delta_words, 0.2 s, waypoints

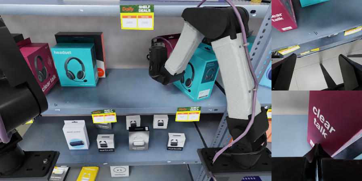R 123 352 742, 15 16 97, 98 -15 -13, 0. L -359 224 414, 23 51 83, 96 0 -27, 86. Camera 424, 1 55 84, 100 -1 0

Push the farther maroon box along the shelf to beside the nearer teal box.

R down 2 near 1 tipaway 0 L right 0 open 1
